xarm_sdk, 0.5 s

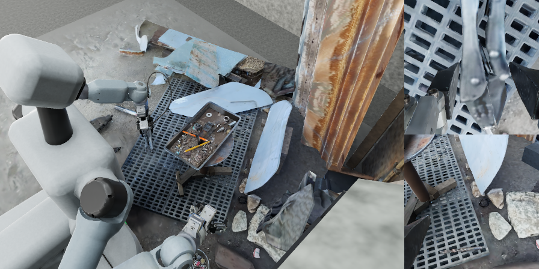R 303 -329 364, 79 22 -57, 26 -97 -2, 101. L 425 326 72, -6 -14 -99, -85 53 -2, 48. Camera -64 -626 1466, 41 43 -80, 74 -67 2
right.set_servo_cartesian([302.9, -328.5, 364.4, -178.1, -55.2, 13.3])
right.set_gripper_position(850)
left.set_servo_cartesian([425.4, 325.8, 72.1, -178.9, -8.6, -121.9])
left.set_gripper_position(402)

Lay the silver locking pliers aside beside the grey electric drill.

left.set_servo_cartesian([403.2, 406.1, 67.5, -178.7, -8.3, -115.8])
left.set_gripper_position(36)
